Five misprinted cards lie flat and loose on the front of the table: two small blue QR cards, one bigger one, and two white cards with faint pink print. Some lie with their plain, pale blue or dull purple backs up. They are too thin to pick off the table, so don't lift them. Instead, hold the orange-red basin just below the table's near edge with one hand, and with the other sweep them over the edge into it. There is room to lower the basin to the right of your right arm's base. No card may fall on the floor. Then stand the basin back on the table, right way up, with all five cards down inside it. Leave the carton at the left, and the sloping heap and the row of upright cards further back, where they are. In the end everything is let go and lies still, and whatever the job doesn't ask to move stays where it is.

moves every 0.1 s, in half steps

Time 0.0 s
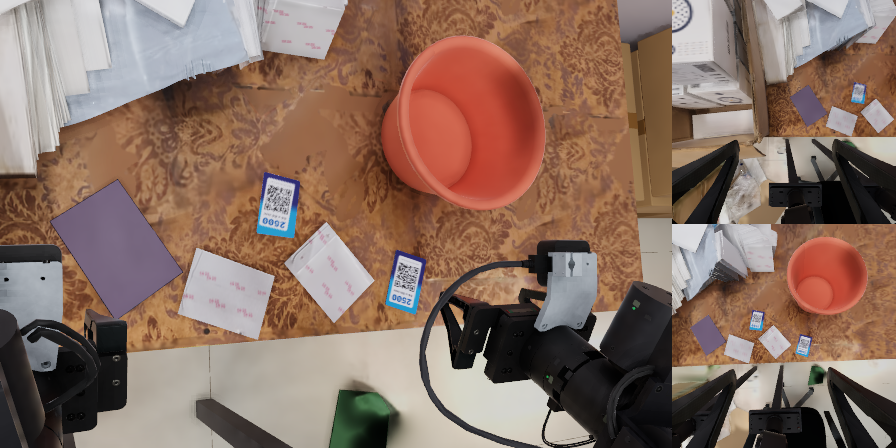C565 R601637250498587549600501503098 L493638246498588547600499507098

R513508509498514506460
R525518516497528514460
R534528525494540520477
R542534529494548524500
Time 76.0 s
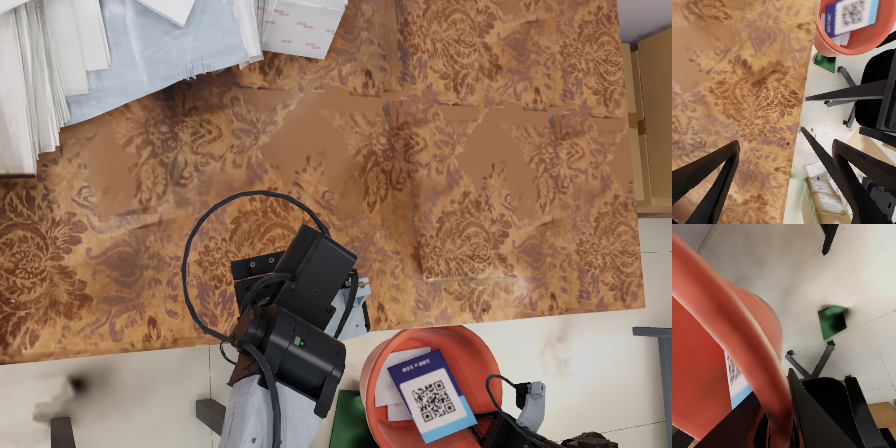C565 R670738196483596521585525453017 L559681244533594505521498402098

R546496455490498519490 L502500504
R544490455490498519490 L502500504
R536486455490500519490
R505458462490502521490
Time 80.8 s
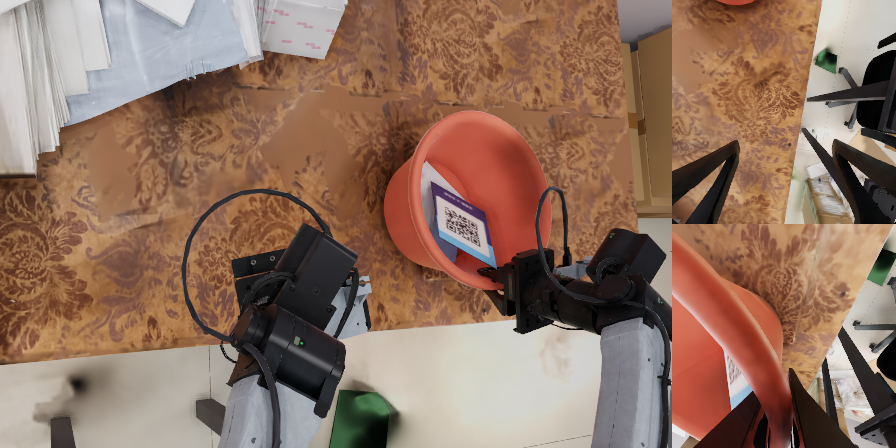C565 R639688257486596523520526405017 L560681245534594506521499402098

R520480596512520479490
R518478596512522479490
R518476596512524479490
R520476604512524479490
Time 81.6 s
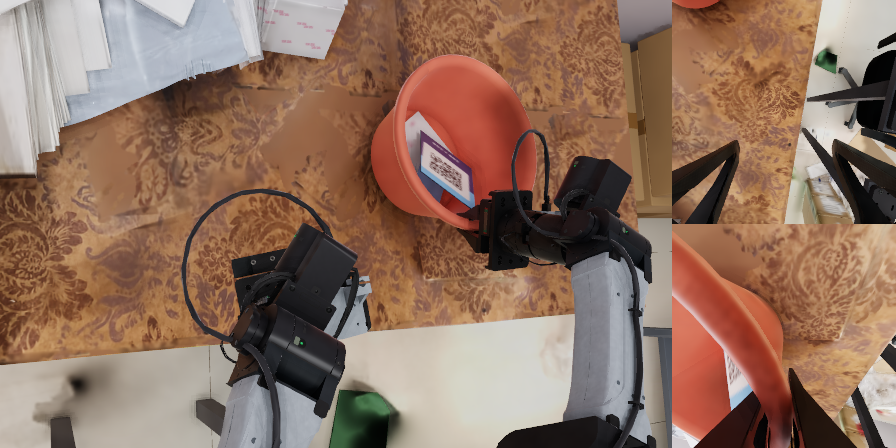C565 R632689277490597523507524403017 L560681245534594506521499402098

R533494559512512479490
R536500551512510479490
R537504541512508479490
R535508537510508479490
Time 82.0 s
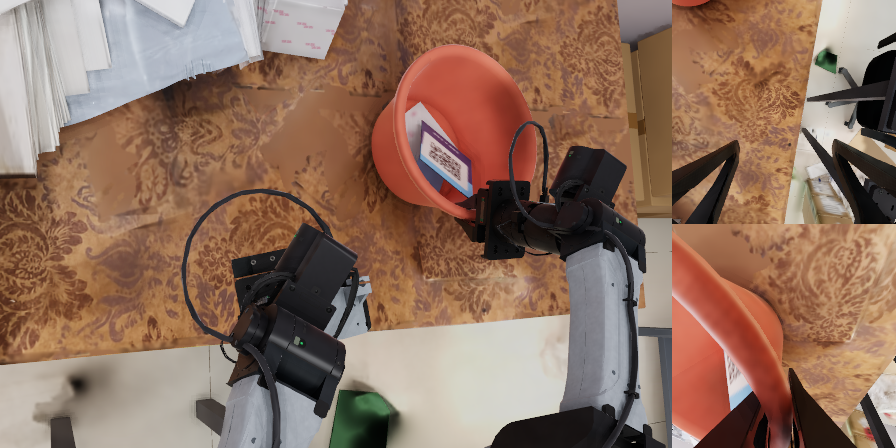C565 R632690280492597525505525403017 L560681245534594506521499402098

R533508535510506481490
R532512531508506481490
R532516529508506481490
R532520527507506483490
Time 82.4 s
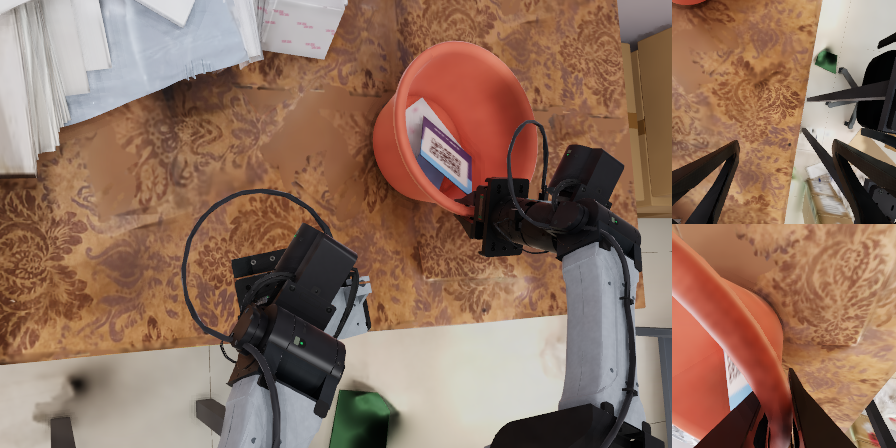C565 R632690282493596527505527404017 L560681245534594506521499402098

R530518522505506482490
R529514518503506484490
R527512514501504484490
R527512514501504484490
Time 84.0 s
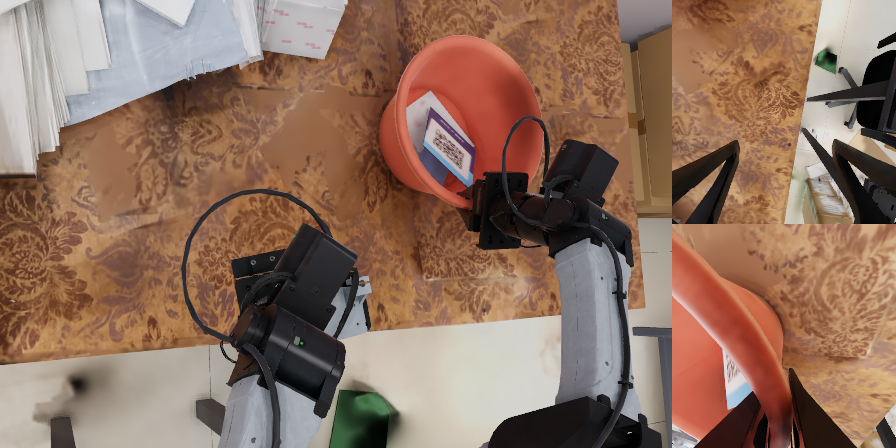C565 R635692285499596529505529404017 L560681245534594506521499402098

R504502500
hold
hold
R502502498500500498523
R502502498500500498523
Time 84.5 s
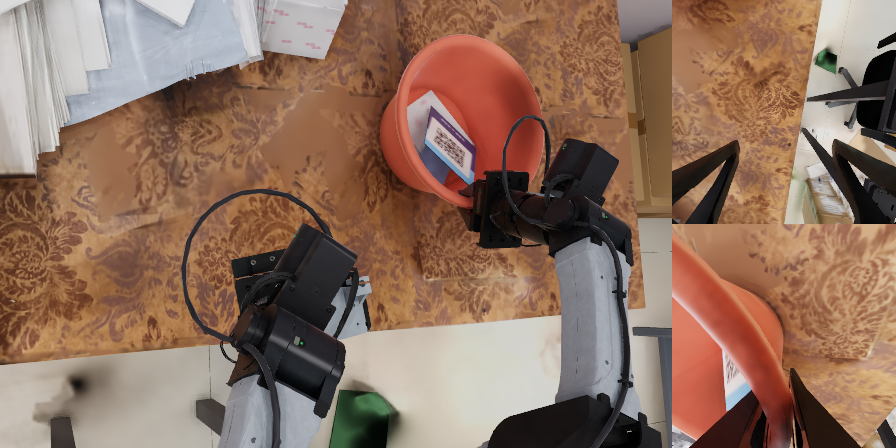C565 R635692285500596529505529404020 L560681245534594506521499402098

R500502498500500500519
R491496493
R487494491
R487492491
R487476487
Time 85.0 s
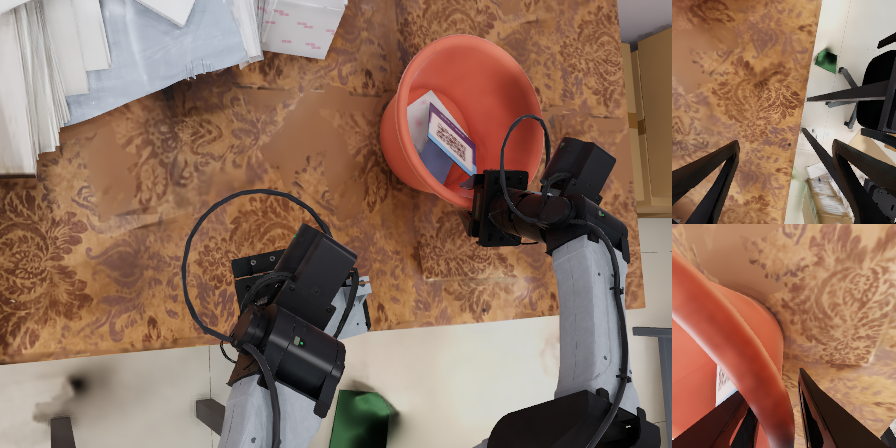C565 R636694286502596529505529404038 L560681245534594506521499402098

R489456481
R492438479
R496416480
R501402484508498499500
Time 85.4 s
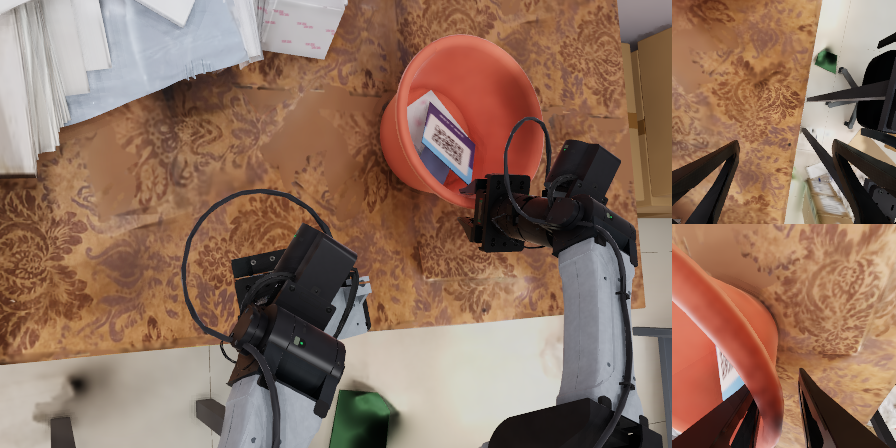C565 R635690283500596526505526404038 L560681245534594506521499402098

R501398482508498499500
R500394478506498498518
R498390472502498500518
R496394472502498500510
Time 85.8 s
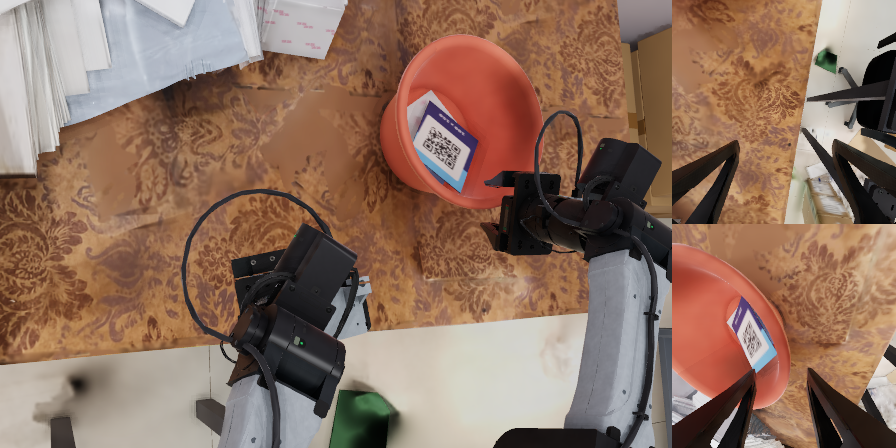C565 R636677282501596528505528404055 L560681245534594506521499402098

R494400469
R492430471
R492454477
R493470481
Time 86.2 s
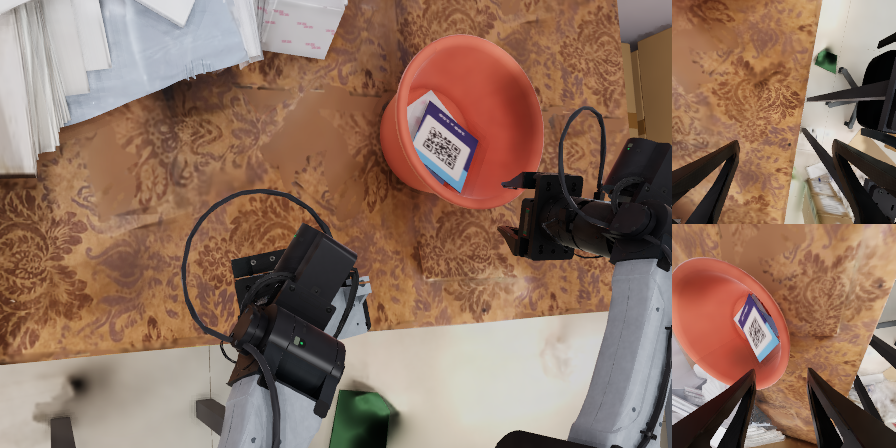C565 R635670279501596527504527404056 L560681245534594506521499402098

R497472488
R498472494506496498500
R500470496506496498500
R500472498506498498500
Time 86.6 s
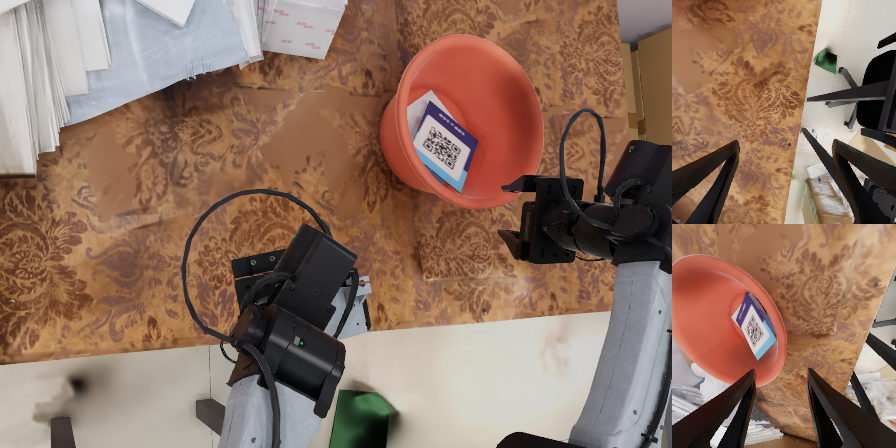C565 R635668278500596527505527404056 L560681245534594506521499402098

R500478498
R498488498
hold
R500504500
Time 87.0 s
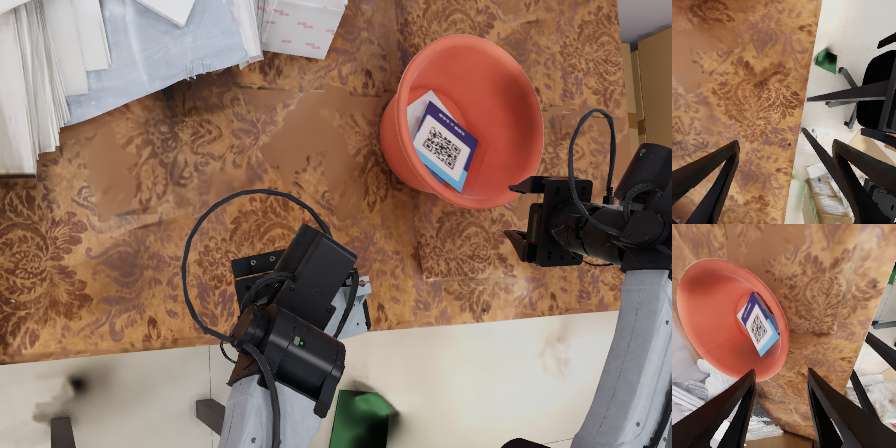C565 R635665278501596529506529405056 L560681245534594506521499402098

R502504502
R502504502
R502504502
R502506502
R502504502
R502504502
R500504502
R500506502
R500506502
R500506500
R500506500
R500506500
R500506500
R500506500
R500506500
R500506500
R500506500
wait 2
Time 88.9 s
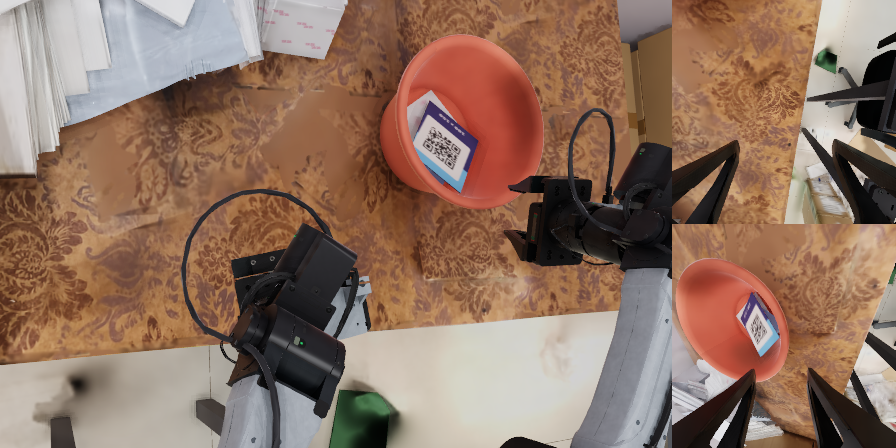C565 R635666278500596529506529404056 L560681245534594506521499402098

hold
hold
hold
hold
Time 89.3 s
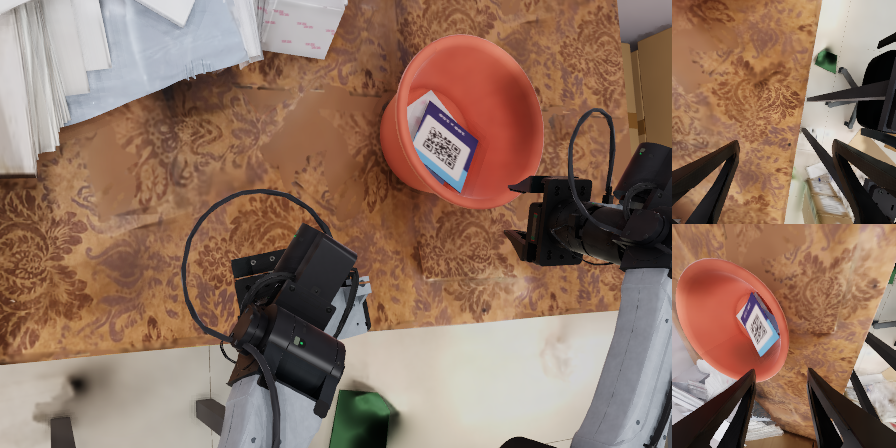C565 R635666278500596529506529404056 L560681245534594506521499402098

hold
hold
hold
hold
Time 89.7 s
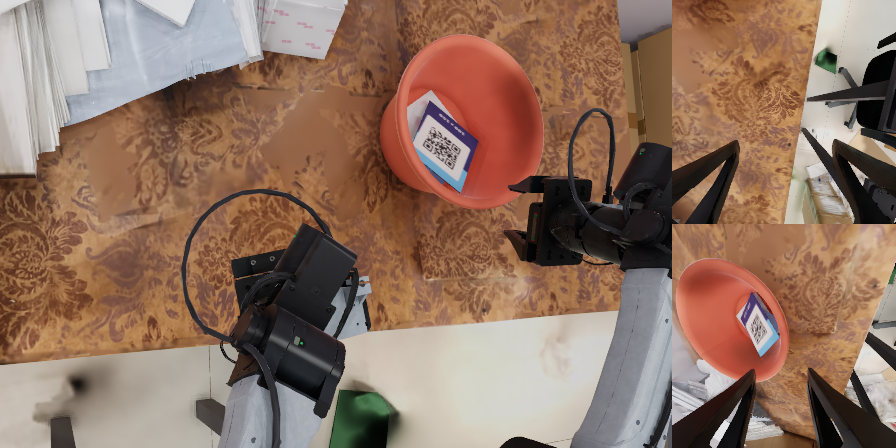C565 R635666278500596529506529404056 L560681245534594506521499402098

done
